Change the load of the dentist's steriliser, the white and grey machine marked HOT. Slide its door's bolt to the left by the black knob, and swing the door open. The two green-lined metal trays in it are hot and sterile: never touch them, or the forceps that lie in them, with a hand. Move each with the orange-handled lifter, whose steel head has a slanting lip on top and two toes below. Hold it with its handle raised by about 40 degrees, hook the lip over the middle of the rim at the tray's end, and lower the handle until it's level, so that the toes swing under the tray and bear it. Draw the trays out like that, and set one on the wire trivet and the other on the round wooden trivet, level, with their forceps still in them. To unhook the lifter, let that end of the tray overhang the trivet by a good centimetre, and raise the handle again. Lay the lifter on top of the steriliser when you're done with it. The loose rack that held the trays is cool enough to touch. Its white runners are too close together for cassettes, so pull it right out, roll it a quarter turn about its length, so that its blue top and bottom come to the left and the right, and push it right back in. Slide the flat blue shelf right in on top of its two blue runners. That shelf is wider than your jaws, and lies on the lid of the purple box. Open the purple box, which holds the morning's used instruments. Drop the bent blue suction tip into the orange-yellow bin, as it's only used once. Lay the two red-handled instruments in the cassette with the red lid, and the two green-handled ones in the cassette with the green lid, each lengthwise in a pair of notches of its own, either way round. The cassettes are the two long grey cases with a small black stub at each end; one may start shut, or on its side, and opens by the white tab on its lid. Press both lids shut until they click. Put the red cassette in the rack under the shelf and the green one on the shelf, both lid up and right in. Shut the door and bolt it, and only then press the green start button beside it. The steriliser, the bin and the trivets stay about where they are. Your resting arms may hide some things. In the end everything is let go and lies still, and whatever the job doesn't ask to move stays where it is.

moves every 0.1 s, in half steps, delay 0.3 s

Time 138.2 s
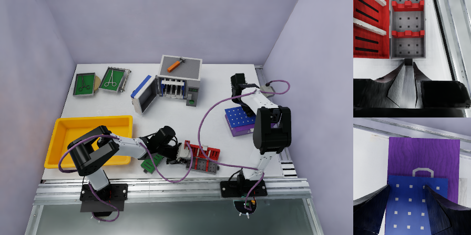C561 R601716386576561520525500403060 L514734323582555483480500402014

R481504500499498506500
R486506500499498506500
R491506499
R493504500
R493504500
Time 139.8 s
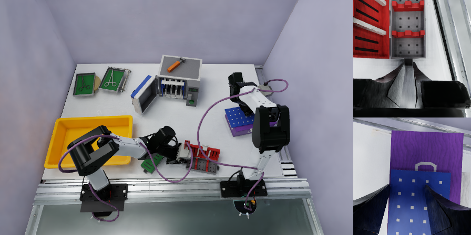C561 R599716387575563520525500403060 L514734323582555483480500402014

R497498498
R497490493497500501500
R510484492
R521478492499500502500
R548478487501502498500
R567476483504504498500
R579480476504508493500
R584486470503510488500
R571494473503510483500
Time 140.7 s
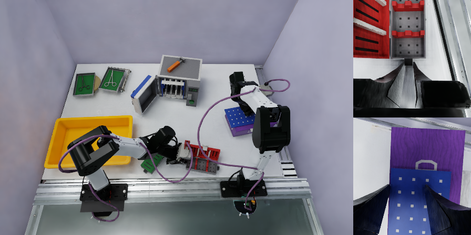C561 R598716387571568520526500404060 L514734323582555483480500402014

R558504479502510482500
R548512476497508482500
R546520472493510481500
R544520471492510483500
R544520471492510483500
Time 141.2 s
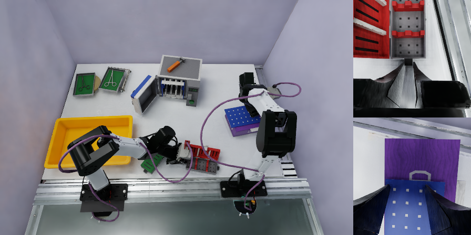C561 R604716385569569521525505403060 L514734323582555483480500402014

R542520470491510485500
R541520471491510485500
R541518471490510486500
R541518471490510486500
R541518471490510486500
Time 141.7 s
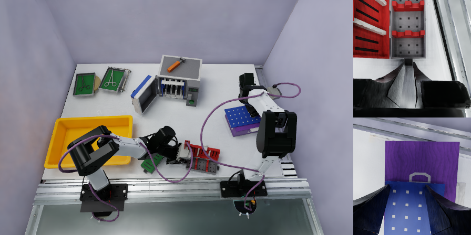C561 R604716385570568522525506403060 L514734323582555483480500402014

R541518471490510486500
R541518471490510486500
R541518471490510486500
R540518470490510486500
R540518470490510486500
R541518471490510486500
R500500500500500500500
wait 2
R507502497
R508494495
R507488493497502498500
R512482489
R517474484494504494500
R533470485496508488500
R546468484497510482500
R557468484499512476500
R563470482500512474500
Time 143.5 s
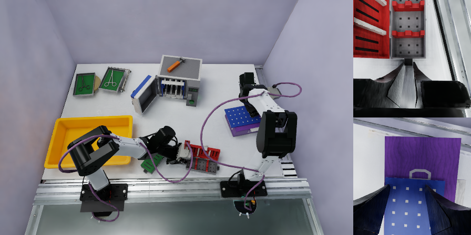C561 R602716385567571521526505404060 L514734323582555483480500402014

R565472479498514473500
R566474477498514473500
R561474477498512473500
R557474481498510473500
R555474480498510473500
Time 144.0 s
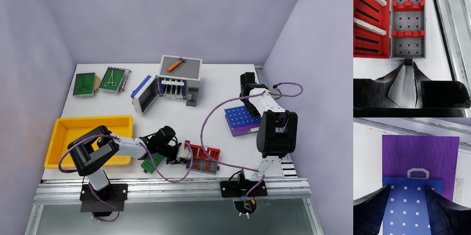C561 R603716384566572520525504403060 L514734323582555483480500402014

R555474480498510473500
R555474480498510473500
R555474480498510473500
R551474482497510475500
R542474486499508478500
R532474489499506478500
R529474492500506481500
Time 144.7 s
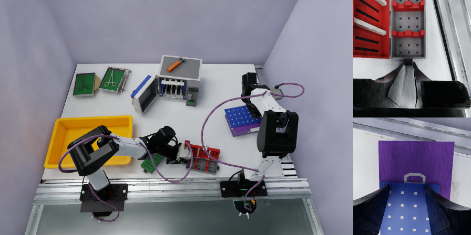C561 R606716383568571518523502403060 L514734323582555483480500402014

R524474496503504483500
R519474500504504486500
R513476501505504489500
R508478505507502493500
R503482507505502496500
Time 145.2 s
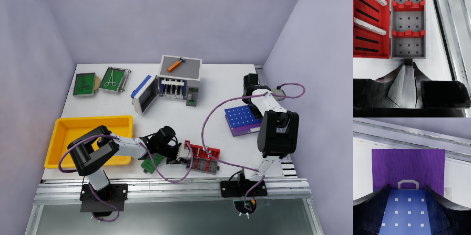C561 R609716381572568515521499402060 L514734323582555483480500402014

R499486509
R497492508
R495496508
R496496507
R495500504
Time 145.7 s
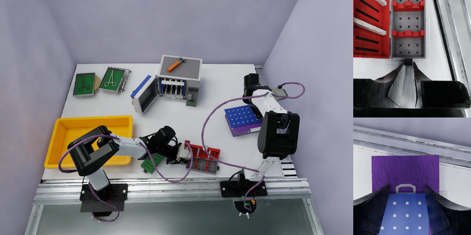C561 R611713380575564514520498402060 L514734323582555483480500402014

R496502502
R497504501
R497504501
R499506502
R497506501
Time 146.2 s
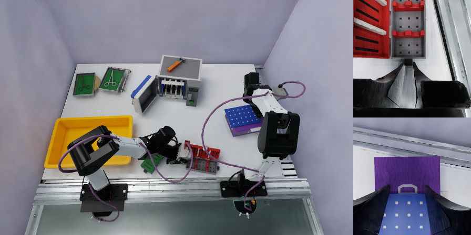C561 R611712381575564515520499402060 L514734323582555483480500402014

R499506502
R499506502
R499506502
R497504501
R497512505502498501500
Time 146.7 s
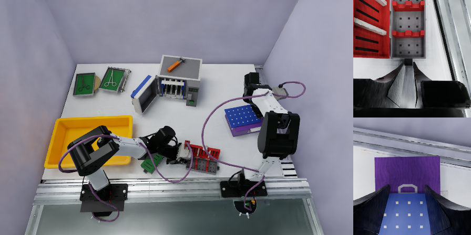C561 R611712381575564515519500402060 L514734323582555483480500402014

R496518507
R496526510503496502500
R494536510
R493542500
R491546492493496503500
R490538489493496503500
R491528492495496504500
R492522495496496502500
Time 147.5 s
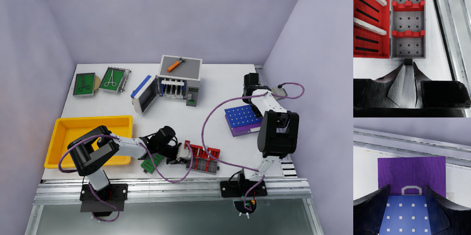C561 R611714383576563517519502402060 L514734323582555483480500402014

R492520495496496502500
R493520493495496504500
R493520493495496504500
R493518493495496504500
R495512497
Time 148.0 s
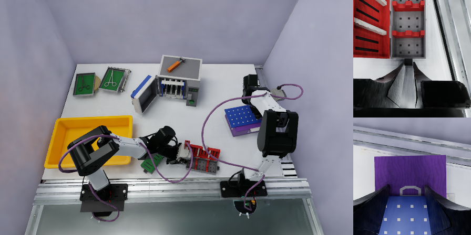C561 R611716383575564516520502402060 L514734323582555483480500402014

R495512497
R495512497
R496510495
R496510495
R496510495
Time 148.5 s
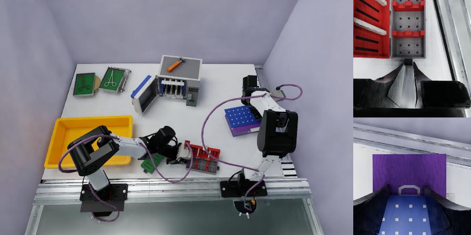C561 R611717382575564516521500402060 L514734323582555483480500402014

R496510495
R496510495
R496510495
R496510495
R496510495
R489516495
R483520497499502506500
R473524495499502506500
R463526496497504508500
R453526497497502508500
R448526496496502510500
R444528499496502514500
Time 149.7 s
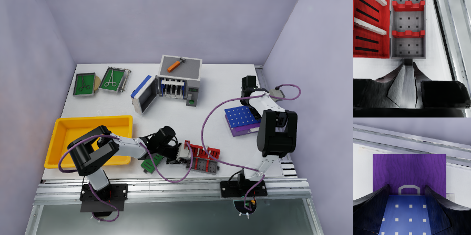C561 R610717382577562517521500402060 L514734323582555483480500402014

R444528499495502516500
R450528497494500517500
R452528498496500518500
R453528499496498518500
R462526500495498520500
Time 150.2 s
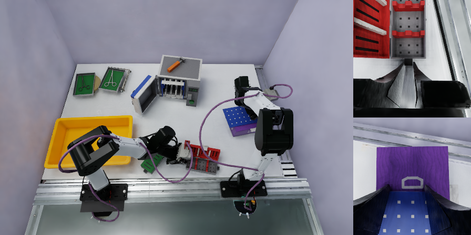C561 R606717383580558516520500402060 L514734323582555483480500402014

R471524501495498520500
R479522499495498520500
R482518498496498518500
R482518498496498518500
R482518498496498518500
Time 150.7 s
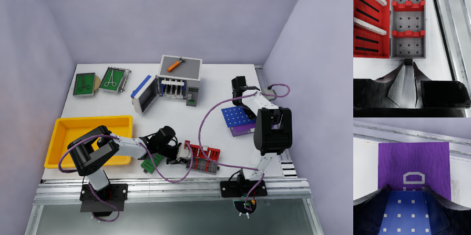C561 R604717383580558517520500402060 L514734323582555483480500402014

R482518498496498518500
R480518497496498518500
R479518499496498518500
R479518499496498518500
R480518497496498518500
R480518497496498518500
R480518497495498516500
R480518497495498516500
R480518497495498516500
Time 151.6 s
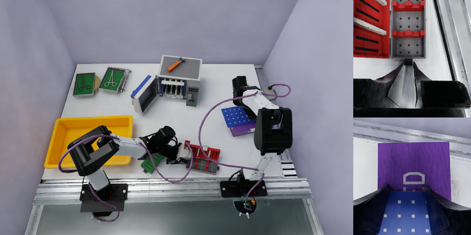C561 R604717383579559516520500402060 L514734323582555483480500402014

R480516497495498516500
R482516498495498516500
R482516498496498514500
R482516498496498514500
R483516497497498512500
R484516499497498512500
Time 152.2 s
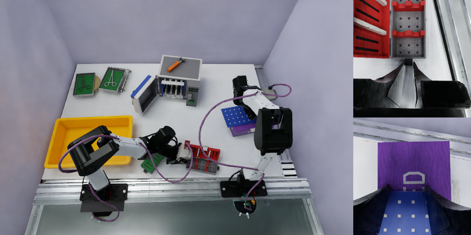C561 R604717383578560516520500402060 L514734323582555483480500402014

R484500499503498511500 L500500500500500500523
R484484499507498511500 L500500500500500500523
R482458498515496514500 L490490496498502503521
R482434498522494514500 L481478493494502506500
R484426492516486517500 L467452489493504507500
R493424484505478515500 L460426489496506507500
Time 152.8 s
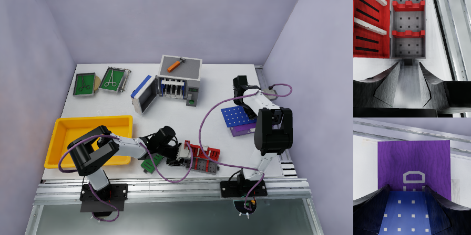C561 R604717383577562516520501402060 L514734323582555483480500402034

R497442470485458517505 L471390508511516493500
R501458461468440520505 L489366526527526479500
R505468454464414525510 L517354553550538461506
R502472452465392526507 L538352571569546449506
R502466454482376522510 L565370597585548442509
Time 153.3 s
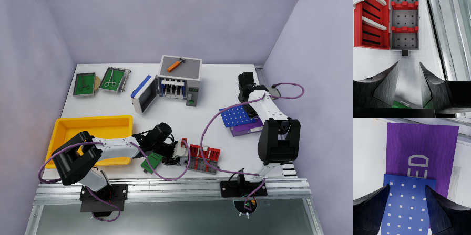C561 R597711381559576527533508406063 L510723323581556483479501402035

R502466454498366515506 L587382618597548438505
R506468457517362503510 L604418635602544438508
R509464466535362496506 L612446645603540439505
R514464473553368483505 L611474644604536442506
R517460480568374474500 L608484640604534442500
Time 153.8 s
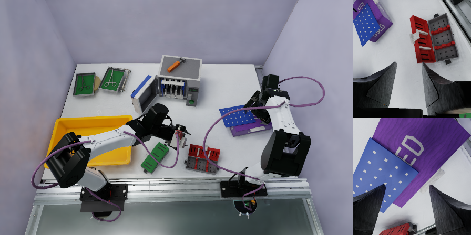C561 R596710370519592535579508439077 L519701340591539485466548419046

R522466483568396467500 L600498630605532445500
R525468487565416463500 L591508622605528448500
R529476492550448465500 L572518604594524455500
R532484489535470470500 L556524589581518461500
R530482497523486474500 L544522562556512474500
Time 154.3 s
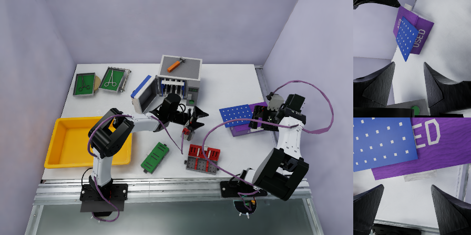C561 R597709359484580558598518503082 L539708366596522483474589462052

R527480505516492477500 L537518547538508481500
R523480509513496480500 L535508527522504490500
R523482509512498481500 L537502513514504492500
R523482509512500481500 L532500501508504495500
R523482509511500483500 L529502499505504496500
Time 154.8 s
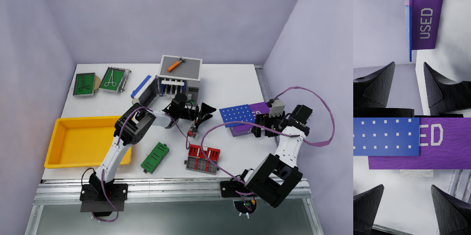C561 R599710356478573565597511521082 L550718380598513482486599497052

R521484508509500485500 L523504498
R518490504505502489500 L515502502
R513496501503502492500 L507502507
R510500499 L506500509
R508500498 L506500509
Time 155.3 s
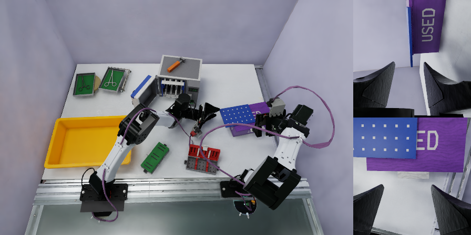C561 R600707358481570569597504523082 L555718379597511480489599501052

R504502498 L506500509
R502504497 L505500508
L502502504
hold
hold
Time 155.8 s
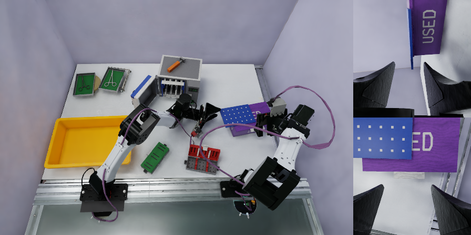C561 R602707358484570569598501522082 L556718380597511480489599502052

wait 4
L504502500
L510504499
L519508495
L529510492
L532510489
L536510484
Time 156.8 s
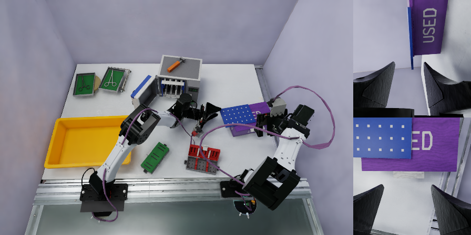C561 R602707358484570569598501522082 L556718381598510481490599502052

L528508485
L521508489496500502500
L510508495495500504500
L507508497495500504500
L501508498495500504500
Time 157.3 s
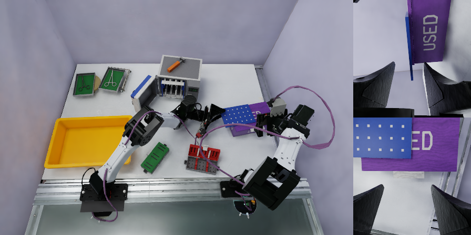C561 R602707358484570569598501522082 L562719378597510480491600504052

L500508500495500504500
L501508498495500504500
L500508500495498504500
L500508500
L500506500
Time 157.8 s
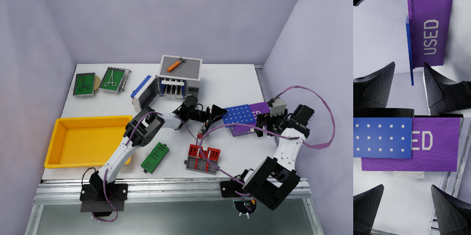C561 R602707358484570569598501522082 L563719378597510479491599504052

hold
hold
hold
hold
hold
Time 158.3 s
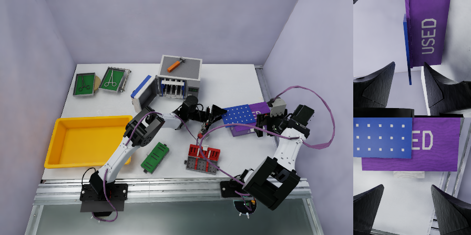C561 R602707357484570569598501522082 L563719378597511480489599503052

L499500497498500499460
L499500497500500500460
L499500497500500500460
L498500499500500500486
L498500499500500500493
L498508499
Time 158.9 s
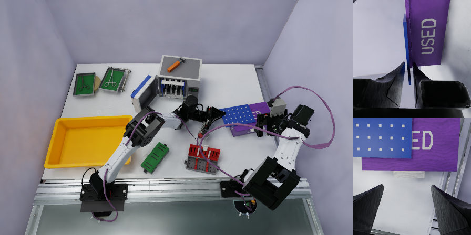C561 R602707357484570569598501522082 L563720378597511480489599502010

L498508499
L498508499
L498492499499500502496
L498476499500500500496
L490450501504496498496
L483424504506492494496
L457402509506478494496
L438384516507464493496
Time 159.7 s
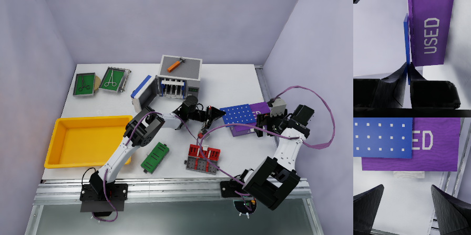C561 R602707357484570569598501522082 L563718378598510480491600504005

L405376512504448493496
L384366513507434493497
L362362495509426489497
L356358481513422487497
R502504508501502498500 L351372464515422483497
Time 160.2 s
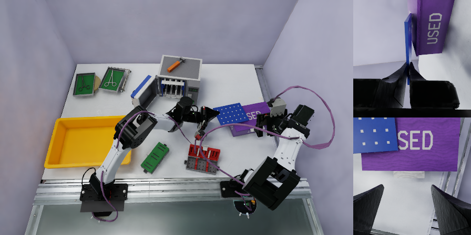C561 R602707357484570569598501522082 L552713376598517495483598496004

R506508513505502496500 L352388453513422482497
R509514524510502492500 L348412453514422481497
R514516535515504488500 L340428462513420480497
R511518535515504488500 L342442482515424476497
R508518536515502488500 L346450494516426475497
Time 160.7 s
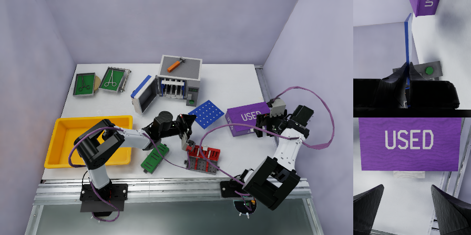C561 R602709357484570569598501522082 L520704362589526539479596484004

R506516525510502492500 L372454517518440471497
R502516515504502493500 L394456526519452469497
R504508512503502495500 L433454541518468471497
R504504512 L455450550517480473497
R507500511503502495500 L478446562518486476497
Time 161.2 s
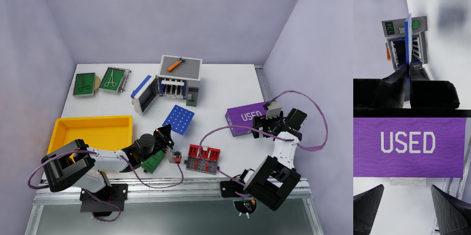C561 R601715360485567572598498522082 L494708356569527568483596479004

R507498511 L495452565515494479497
R506498509 L509452562514500481497
R506498509 L518438563517502480497
R505498508 L524422557522502476497
R504500505 L522420549524500477497
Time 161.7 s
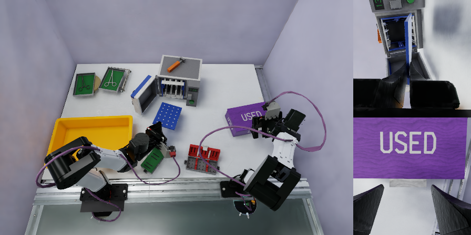C561 R601715360485567573597497522082 L485712363560528575486596476004

R501500503 L520424536523500479497
L517426529522502480497
L516424527522502480497
L516426524522502480497
L514428523522502480497
